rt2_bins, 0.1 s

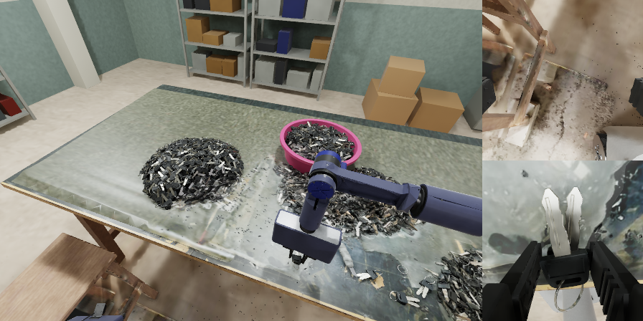R 512 -159 55, 0 -1 -100, -42 -91 1, 28. L 443 435 -234, 51 1 -86, 2 -100 0, 82. Base. Camera 217 0 670, 75 -1 -66, 0 -100 1

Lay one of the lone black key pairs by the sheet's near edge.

0 129 128 124 128 128 129 206 128 128 128 128 128 128 0 128 128 128
